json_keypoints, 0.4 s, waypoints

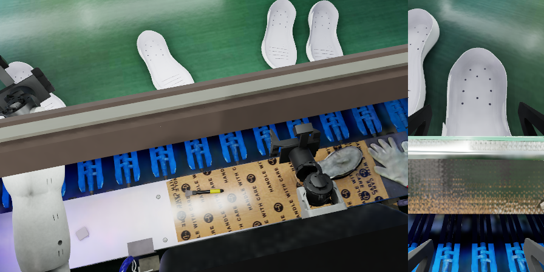R 446 -247 -65, 92 -2 -38, -1 -100 2, 89. L 658 437 62, 74 35 -58, 43 -90 0, 89. Camera 165 56 793, 34 -7 -94, -20 -98 0
{"right": {"points": [335.6, -244.8, -18.7, 447.0, -192.2, -65.7, 445.8, -301.3, -63.9]}, "left": {"points": [569.4, 394.6, 131.4, 681.4, 387.5, 62.2, 634.2, 485.9, 61.8]}}

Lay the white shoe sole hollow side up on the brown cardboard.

{"right": {"points": [334.6, -244.5, -20.7, 446.0, -191.9, -67.7, 444.8, -301.1, -65.9]}, "left": {"points": [583.3, 400.1, 100.4, 695.2, 393.4, 31.0, 647.8, 491.8, 31.1]}}
